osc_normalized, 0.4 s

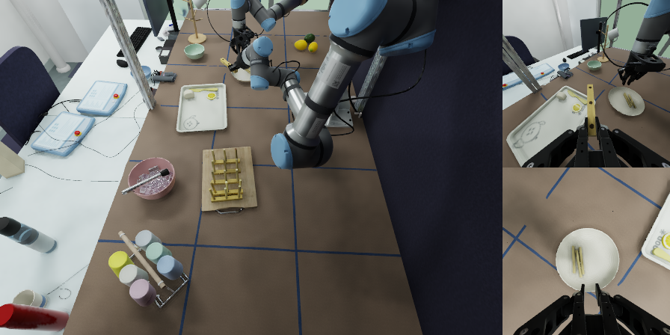R 488 -353 111, -2 3 -100, 82 58 0, 26. L 495 -23 247, 46 -56 -69, -77 -63 0, 18. Camera 357 1109 1015, 3 -57 -82, -100 -4 -1

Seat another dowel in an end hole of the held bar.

[-0.001, 0.000, 0.000, 0.004, -0.002, -0.004, 0.43, 0.000, 0.000, 0.000, 0.000, 0.000, 0.000, 1.00]
